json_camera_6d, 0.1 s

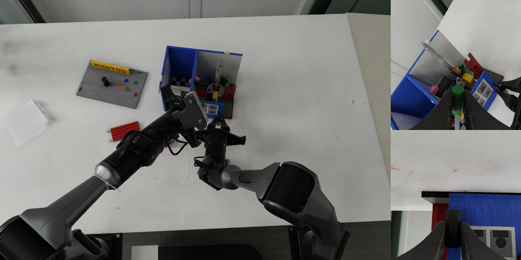R 72 -24 976, 12 -63 77, -99 -15 4, 16. L 4 -66 792, 52 -47 72, 45 86 24, 10. Camera 957, 1 -35 -94
{"right": {"position": [0.072, -0.024, 0.976], "rotation": [-0.088, 0.763, 0.641, -0.988, -0.147, 0.039], "gripper": 0.016}, "left": {"position": [0.004, -0.066, 0.792], "rotation": [0.730, -0.196, -0.655, 0.448, 0.861, 0.242], "gripper": 0.010}}

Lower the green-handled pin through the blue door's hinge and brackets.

{"right": {"position": [0.072, -0.024, 0.976], "rotation": [-0.089, 0.763, 0.641, -0.988, -0.148, 0.039], "gripper": 0.000}, "left": {"position": [0.006, -0.082, 0.793], "rotation": [0.578, -0.339, -0.742, 0.631, 0.763, 0.142], "gripper": 0.000}}
